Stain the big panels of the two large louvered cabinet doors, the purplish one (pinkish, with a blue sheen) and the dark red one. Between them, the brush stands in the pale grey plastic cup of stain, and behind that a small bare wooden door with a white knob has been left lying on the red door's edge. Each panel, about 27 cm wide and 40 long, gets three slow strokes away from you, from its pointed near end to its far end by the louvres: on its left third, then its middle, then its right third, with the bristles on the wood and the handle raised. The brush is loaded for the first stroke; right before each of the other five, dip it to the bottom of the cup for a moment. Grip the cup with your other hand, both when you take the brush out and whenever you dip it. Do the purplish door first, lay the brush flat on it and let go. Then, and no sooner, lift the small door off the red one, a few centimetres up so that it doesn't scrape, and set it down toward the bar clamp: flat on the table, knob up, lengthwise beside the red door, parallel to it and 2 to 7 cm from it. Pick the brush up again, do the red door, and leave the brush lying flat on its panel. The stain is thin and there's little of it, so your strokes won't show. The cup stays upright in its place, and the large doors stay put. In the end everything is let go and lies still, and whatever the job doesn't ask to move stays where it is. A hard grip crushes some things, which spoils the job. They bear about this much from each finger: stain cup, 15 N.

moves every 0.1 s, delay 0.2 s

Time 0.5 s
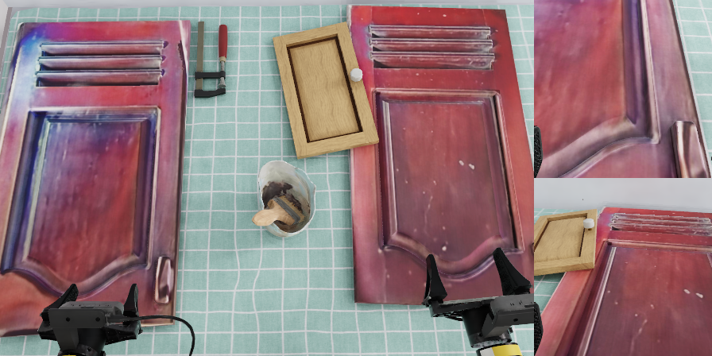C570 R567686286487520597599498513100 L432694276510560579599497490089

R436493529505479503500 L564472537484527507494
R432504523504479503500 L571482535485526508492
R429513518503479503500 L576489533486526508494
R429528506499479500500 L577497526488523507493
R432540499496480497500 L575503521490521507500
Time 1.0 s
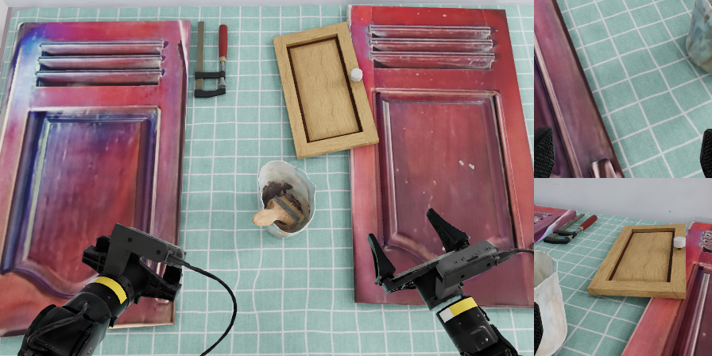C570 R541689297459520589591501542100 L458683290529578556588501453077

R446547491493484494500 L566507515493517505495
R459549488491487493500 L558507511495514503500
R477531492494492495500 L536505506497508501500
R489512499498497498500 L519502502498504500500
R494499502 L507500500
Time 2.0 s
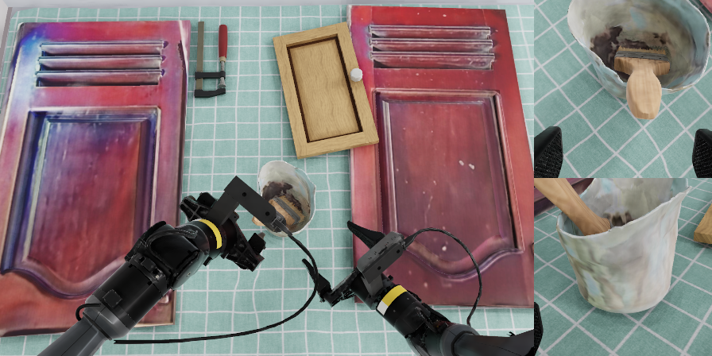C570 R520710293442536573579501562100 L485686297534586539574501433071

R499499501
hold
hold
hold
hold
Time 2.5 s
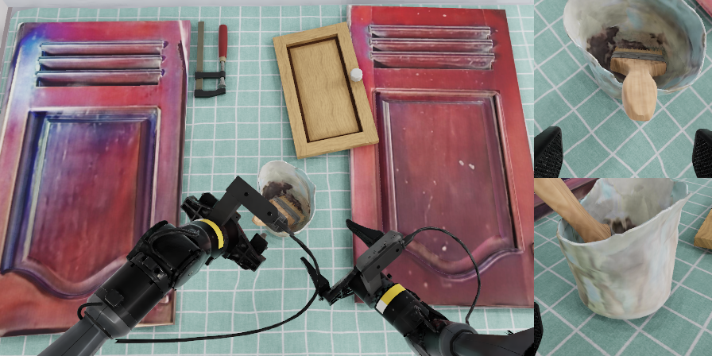C570 R520709294442534574579501562100 L486686297534586539574501433071

R495512505498500498500 L515503511506505495495
R490523511496500496500 L530505522513510490495
R486532516494500494500 L529521520510509493495
R484536518493500494500 L518536513503506498495
R483536518493500494500 L508537508498502501495
R483535518494500495500 L504531506498500501495
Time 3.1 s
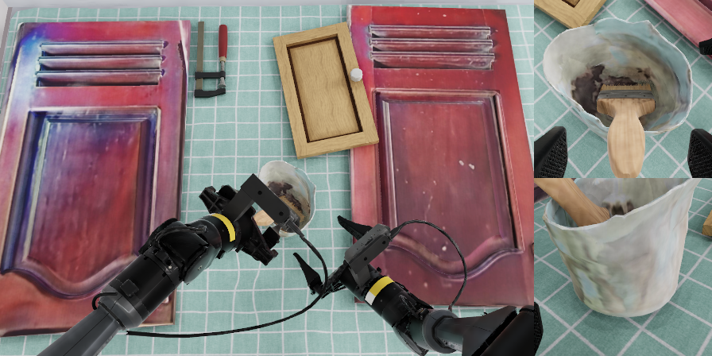C570 R515718298443540572578501562100 L494691302544580542568502426064

R485525516495500496500 L502524505498500501495
R488517513497500498500 L501522504498500502495
R491510511 L500516502498500502495
R492507509 L499510501499499501495
R492504509 L498504501500499500495
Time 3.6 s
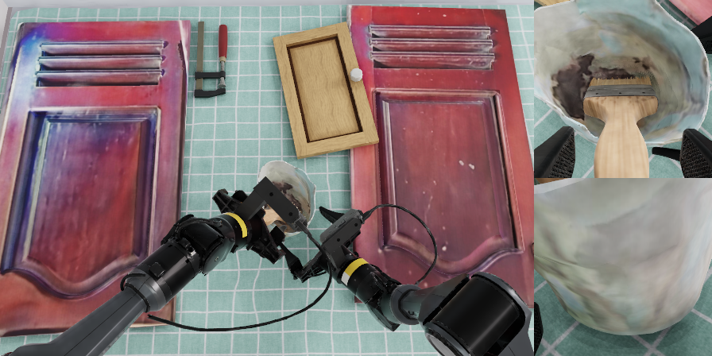C570 R509727305445546570578500562100 L496701303542583537566500425055

R491501510500500500500 L497502501501499500495
R494501506 L497502501501499500495
R498502503 L497502501501499500495
R500503500 L497502501500499500495
R501502499 L498501501500499500495
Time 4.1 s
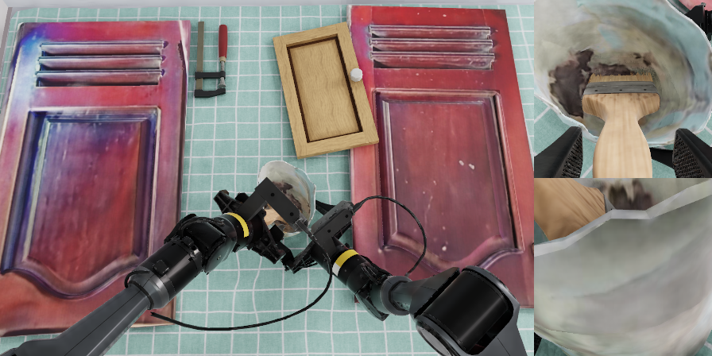C570 R506727309444545570578500562100 L496702303542583537567500425047

R501502499
R501502499
R501502499499500499495 L500499500500500500495
R501501500499500499495 L500499500500500500495
L500500500500500500495
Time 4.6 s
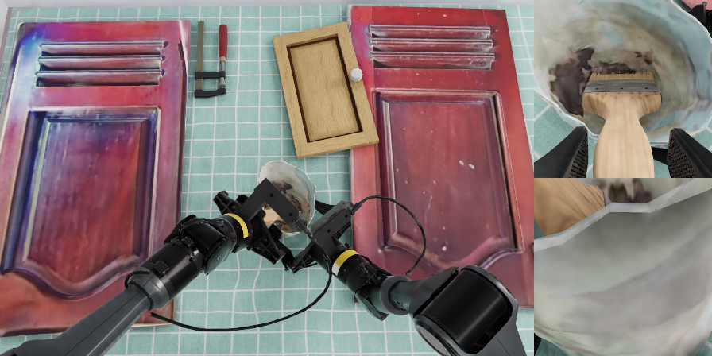C570 R506728308444545570578500562098 L496702303542583537567500426041

L500499500500500500495
L500500500500500500495
L500500500500500500495
L500499500500500500495
L500499500500500500495
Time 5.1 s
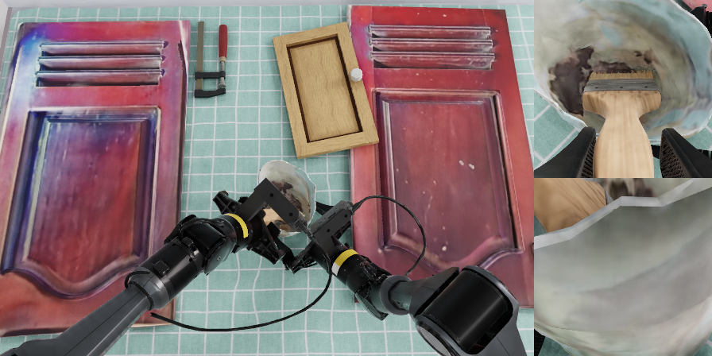C570 R506728308445546570578500562096 L496702303542583537567500426033

L500500500500500500495
L500500500500500500495
L500500500500500500495
L500499500500501500495
L500500500500500500495
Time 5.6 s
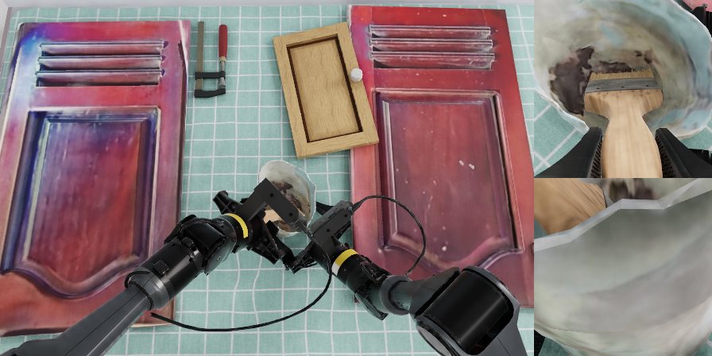C570 R506728308445546570578500562096 L496702303542583538567500426028

L500500500500501500508
hold
hold
hold
R500500500500500500504
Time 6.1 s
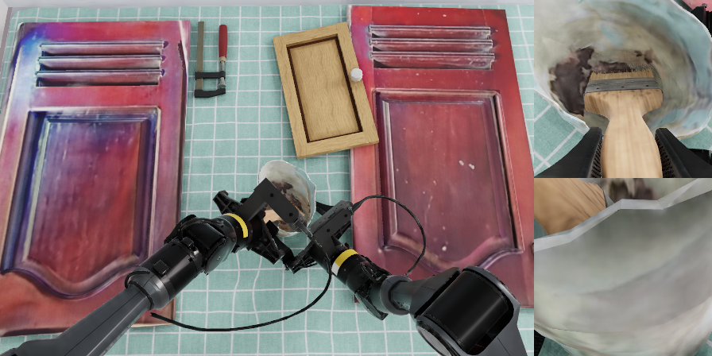C570 R506728308445546570578500562096 L496702303542583537567500425027

hold
hold
hold
hold
hold
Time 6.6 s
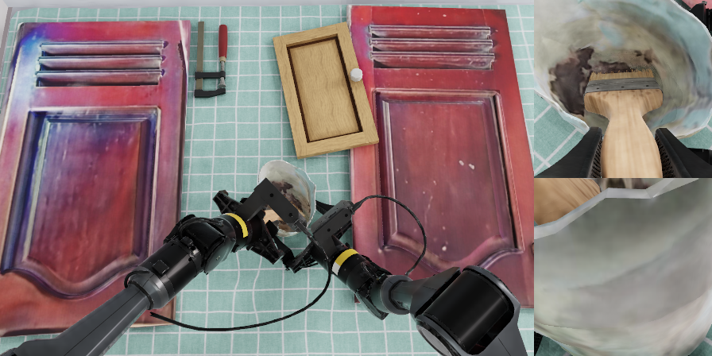C570 R507728309445547569579500562099 L496702303542583537566500425027

R499499500500500501495
R499499500500500501495
R499499500500500501495
hold
hold
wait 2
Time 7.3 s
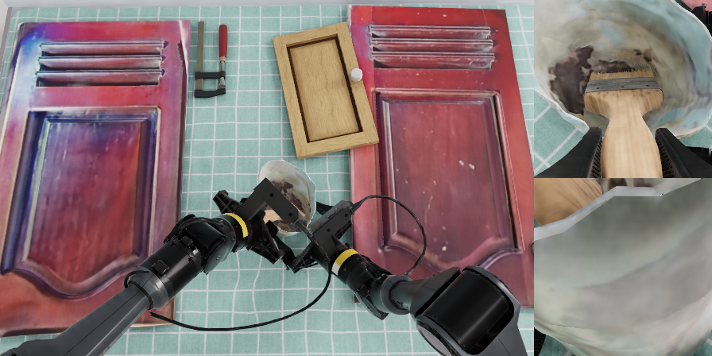C570 R507728308445547569578500562096 L496702303542583537566500425027

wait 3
L498487499503499498505
L495473497506499496500
L491458493509499493500
L488448491512499491500
L486443488513499490500
L486441487513498489500
L479446484511497490500
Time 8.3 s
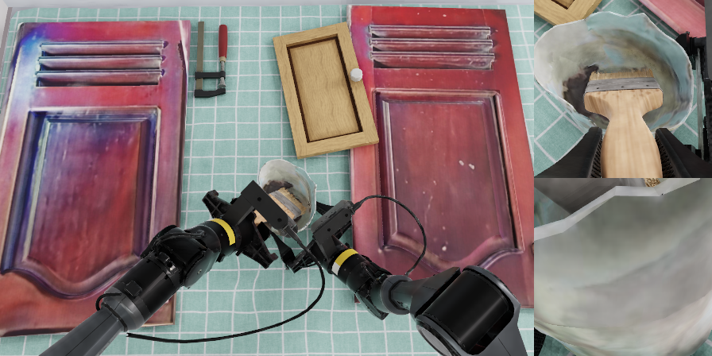C570 R507728309445546569579501562096 L493687300549574546567502426027

L471452481509495491500
L453470477507491494500
L439485475505487496500
L428501480503480498500
L423509487502476498500
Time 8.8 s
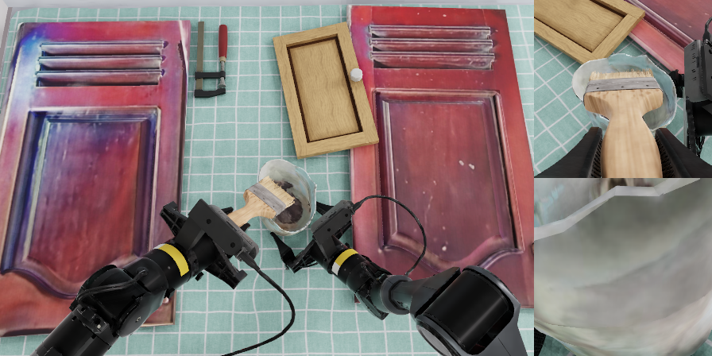C570 R507728309445546569579501562096 L478670292552562559573502432027

L419516493500470499500
L416519496499467500500
L418521492499464500500
L418523487499463500500
L423525479499462500500
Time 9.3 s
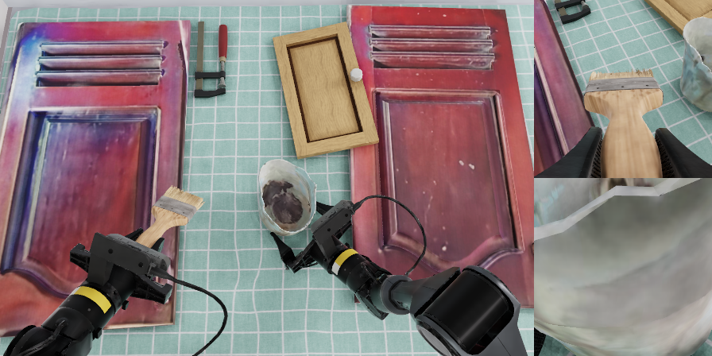C570 R507728309445546569579501562096 L444676288524562574595501469027

L427526473498462500500
L436527466498463499500
L439528462498462500500
L447527459499463500500
L452526457500463500500
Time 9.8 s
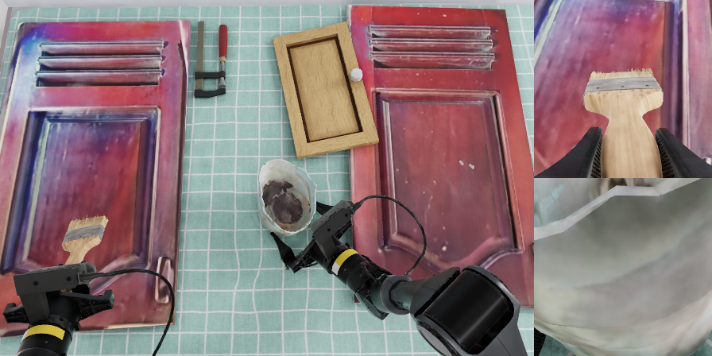C570 R507728309445546569579501562096 L415687277483565574598501522027

L460522464501468501500
L466518471502472501500
L479519484497483498500
L488519495494492495500
L494512502495499496500
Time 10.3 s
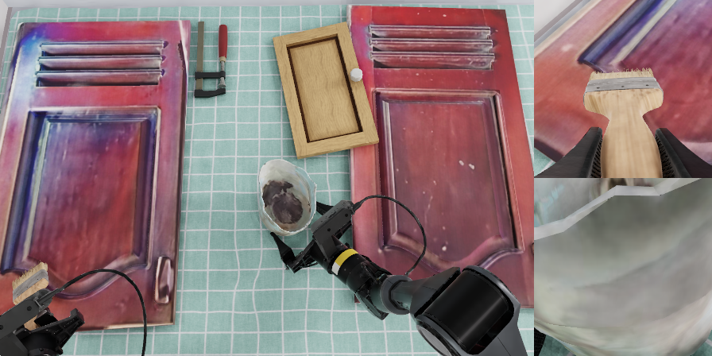C570 R507728309445546569579501562096 L399698262454567558579501562027

L497506504
L498501504
L498499504
L498499503
L498499503
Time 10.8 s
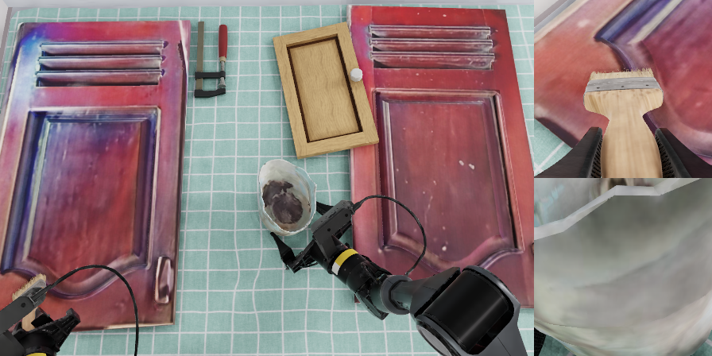C570 R507728309445546569579501562096 L398701262456572554578501562027

L498499502
L499499501
L499500501
hold
hold
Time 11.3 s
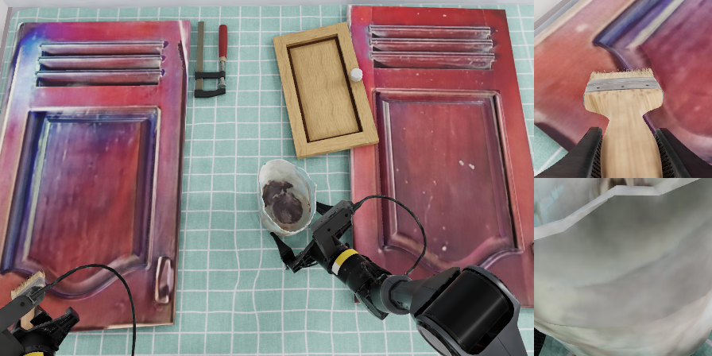C570 R507728309445546569579501562096 L397701263456571555579501562027

hold
hold
L495497508504500503509
L490495517507501506500
L490496523506503505500
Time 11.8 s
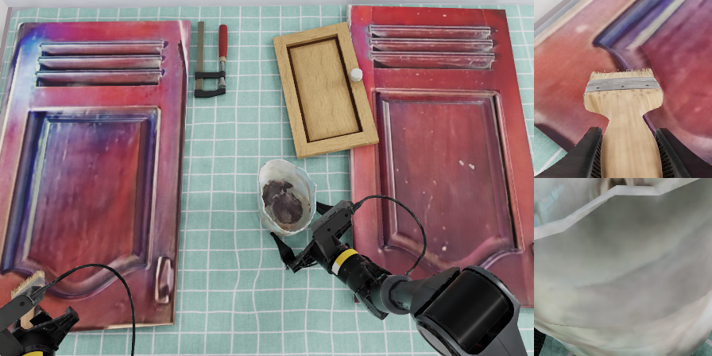C570 R507728309445546569579501562096 L397701263456571555578501562027

L493498526503506503500
L496499526501507501500
L497500526500507500500
L497498527500507500500
L497495529500507501500
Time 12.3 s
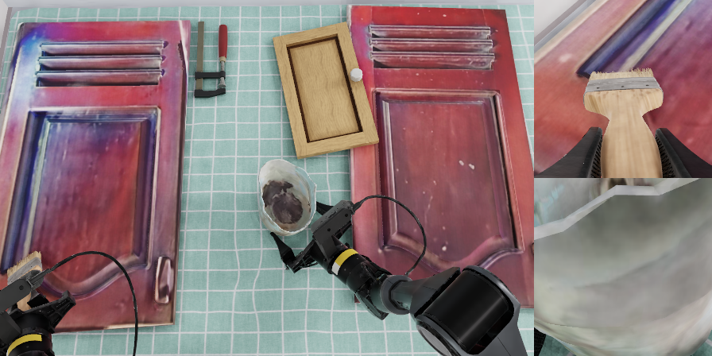C570 R507728309445546569579501562096 L394702273458568560582501557028

L497494529501507501500
L497495529501506501500
L497495528500506501500
L498496529500506500500
L498496528500505500500
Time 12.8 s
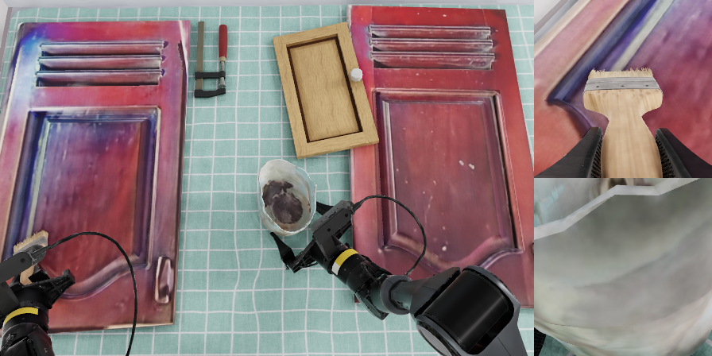C570 R507728309445546569579501562096 L394703283464569563587501550027

L498497528500505501500
L499497528500505501500
L499497528500505500500
L499497528500504500500
L499497528500504500500
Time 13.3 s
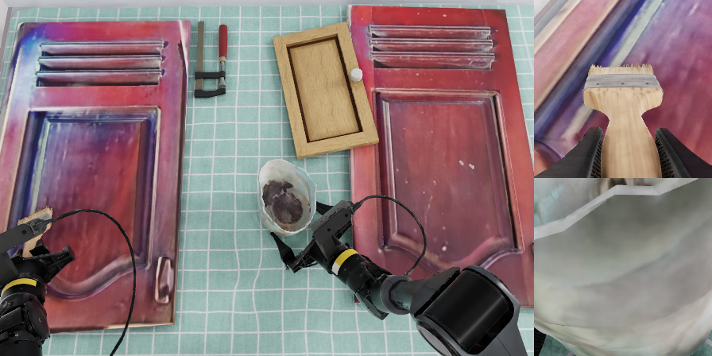C570 R507728309445546569579501562096 L393703294468570563590501544027

L499497527500504500500
L499497527500504500500
L499496528499505501500
L500496529500505501500
L500496529500504500500
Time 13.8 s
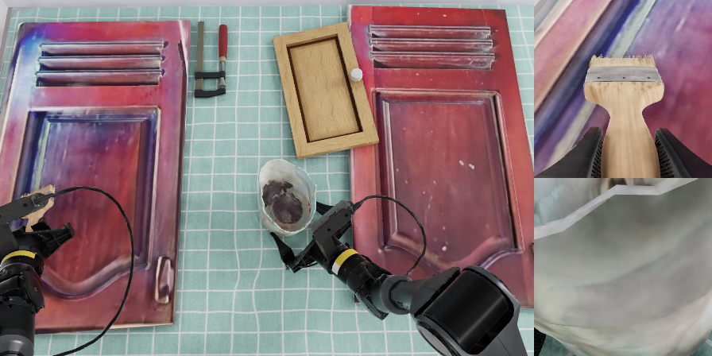C570 R507728309445546569579501562096 L392704304472572563591500540027

L500496528500504500500
L500496528500504500500
L501496528500504500500
L501497528500503500500
L501497528500503500500
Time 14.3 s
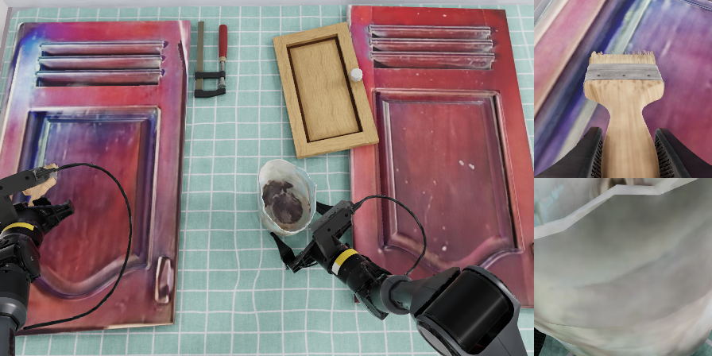C570 R507728309445546569579501562096 L391705315475573564593501536027

L501497528500503500500
L501497527499503500500
L501497527499503500500
L502497527499503500500
L502497526499503500500
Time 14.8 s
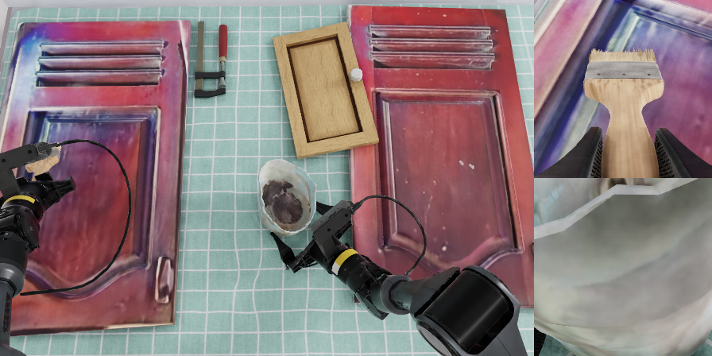C570 R507728309445546569579501562096 L391705326477573564594500533027

L502497526499503500500
L502497526499503500500
L502497526499503500500
L502498526499503501500
L502497526499503501500
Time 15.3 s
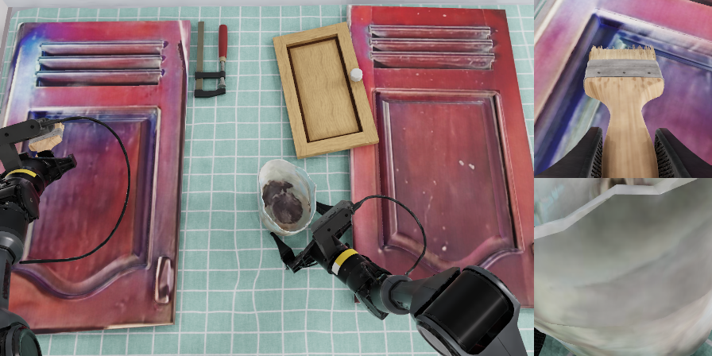C570 R507728309445546569579501562096 L390705337479573565595500531027

L502495528500503501500
L501493530501503501500
L502493521
L503494511
L504494504
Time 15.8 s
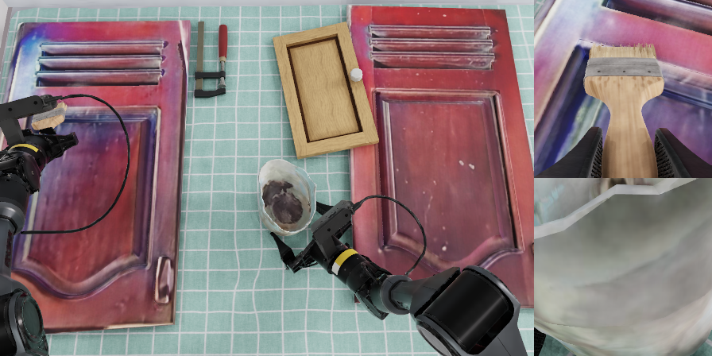C570 R507728309445546569579501562096 L389706348480573566596500528027

L503494502
L504494502
L503495502
L502496501
L500497501
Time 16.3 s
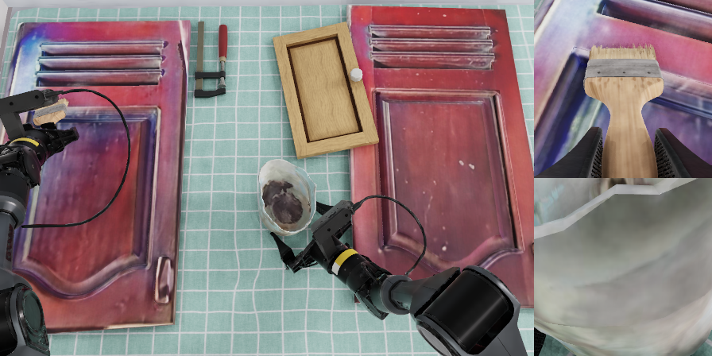C570 R507728309445546569579501562096 L390705348481573565596500528027

L500497500
L500498500
L500498500
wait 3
L500499500500500500506
hold
L502491494
L504482489
L521475486498503499500
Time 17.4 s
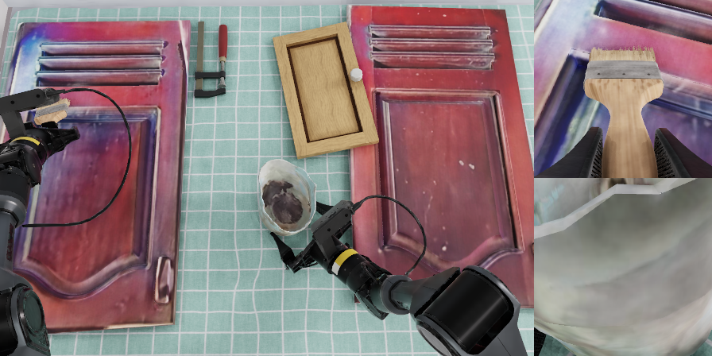C570 R507728309445546569579501562096 L390704348481573565596501527027

L536475485496507499500
L557478486494512498500
L569478488494516498500
L576476486494518498500
L577475483494519499500
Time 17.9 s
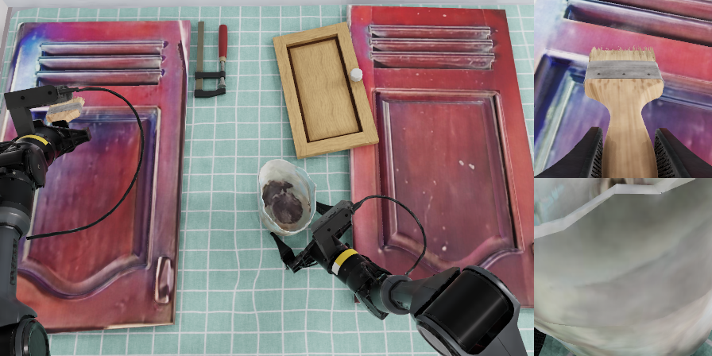C570 R507728309445546569579501562096 L406693343489576564599501515027

L575475476494519499500
L573475471493519499500
L569475464493519500500
L567475460493519500500
L562476454494519500500
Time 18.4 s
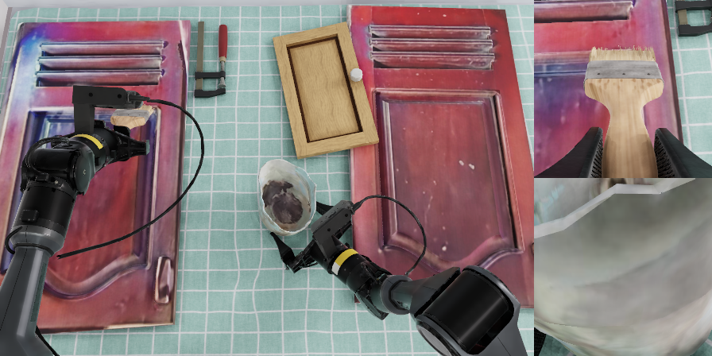C570 R507728309445546569579501562096 L438681333507580559599501487027

L557477451494519501500
L551477448495519501500
L548476447495519501500
L546479452496519502500
L547482458496519502500
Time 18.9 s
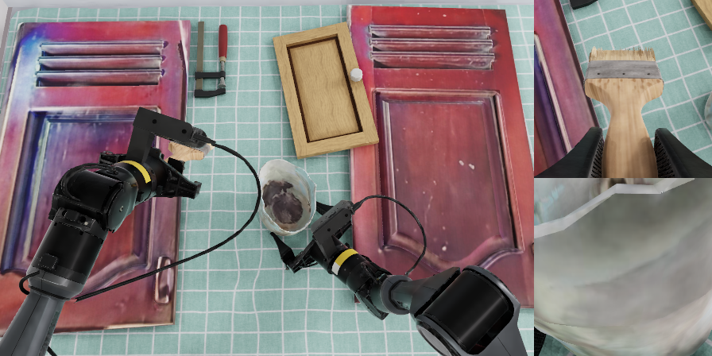C570 R507728309445546569579501562096 L462669313521584550591501459027

L551490469495519502500
L555495476494519503500
L554499487496516502500
L550502494497513502500
L532505498498508501500
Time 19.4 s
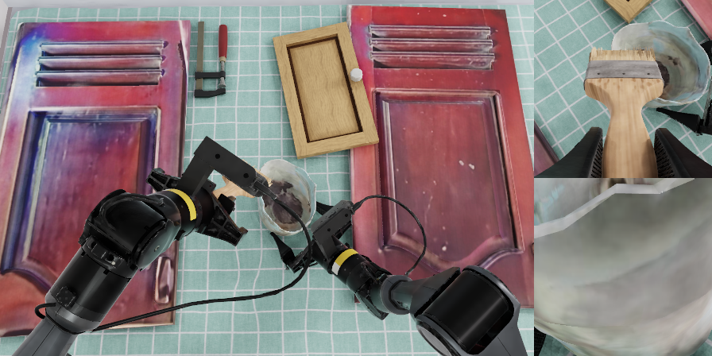C570 R507728309445546569579501562096 L483662300532586540577501436027

L515506500498504502500
L506519504495501504500
L505530509492500507500
L508542512490500509500
L510547514489500509500
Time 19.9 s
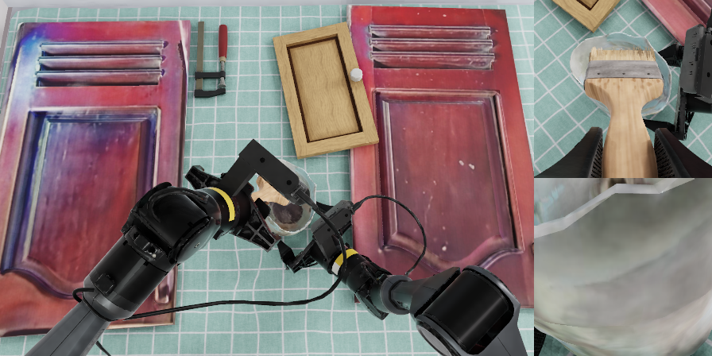C570 R507728309445546569579501562096 L491665300532588535572501431027

L511548513489500509500
L513547512490501509500
L513546513491501508500
L512545515491501508500
L510544511491501507500
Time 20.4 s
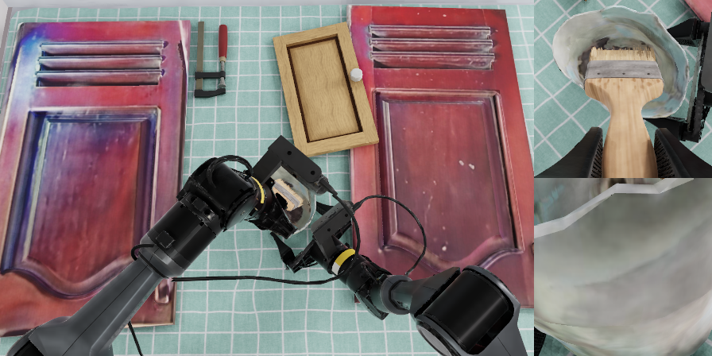C570 R507728309445546569579501562096 L496682305522595523572501431027

L507543507492501507500
L502536500492501506500
L499529497493501505500
L499519496495500504500
L499514496497500503500
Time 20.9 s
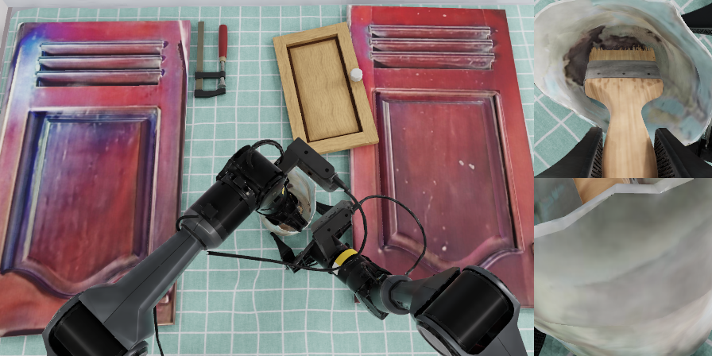C570 R507728309445546569579501562096 L499696307514598515571501429027

L499511496497500502500
L498510496497500502500
L498510497497500502500
L498510497497500502500
L498509497
L498506498
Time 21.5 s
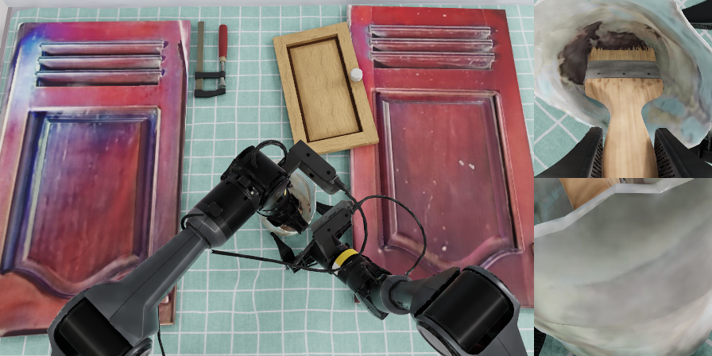C570 R507728309445546569579501562096 L499698307513598514570501429027

L498505498
L499505498
L499504499
L499504499
L499504499
L499503499
L499503499
L499503499
L499503500
L499502500
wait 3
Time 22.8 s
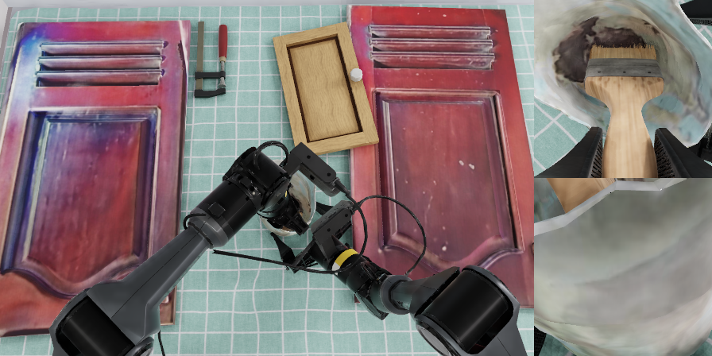C570 R507728308445546569579501562096 L499699306512599512570500429027

hold
L498486498503500498500
L497474495505500496500
L494458492508500493500
L493442491512500489500
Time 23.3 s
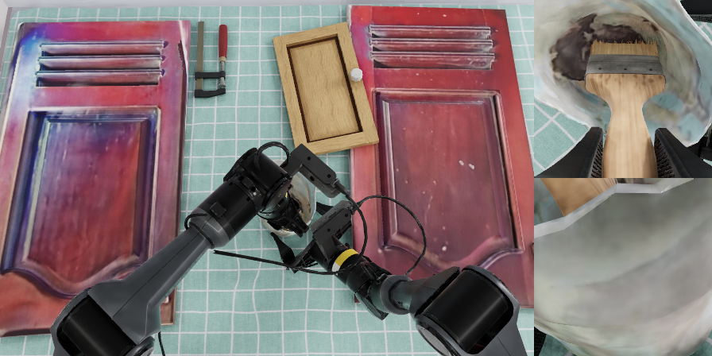C570 R507728308445546569579501562096 L498699305512599512570500429027

L492428491515500486500
L492423491517500485500
L490423490518499484500
L486424488518499484500
L468441482514495487500
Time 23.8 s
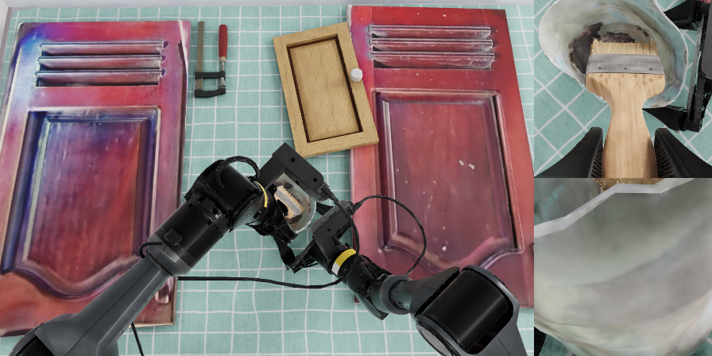C570 R507728308445546569579501562096 L494678301524594525570501429027

L452457477512492490500
L435475473509487492500
L427485472508484493500
L423491475509479494500
L422494477510476494500
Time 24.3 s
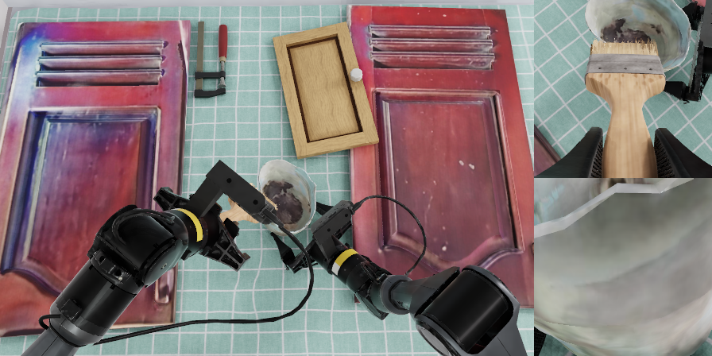C570 R507728308445546569579501562096 L473667290528589537578501438027

L424499475511473494500
L425503471512471495500
L431510465512469496500
L436516461513467497500
L445524458513466498500
